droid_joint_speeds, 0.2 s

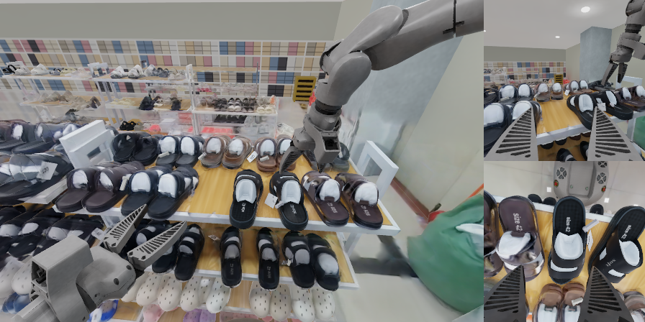R joints 66 -40 -140 -106 -11 33 47, 416 -166 145, 30 2 -95, -5 100 0, 118. L joints 157 31 -25 -146 -30 -22 -9, 203 207 160, 91 -40 -10, -40 -92 0, 105. Base. Camera -100 26 515, 84 0 -55, 0 -100 0

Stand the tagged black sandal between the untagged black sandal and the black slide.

[-0.09, -0.07, 0.32, -0.58, 0.19, -0.57, 0.46, 0.00, 0.00, 0.00, 0.00, 0.00, 0.00, 0.00, 0.00, 0.12, 0.000, 0.000, 0.00]
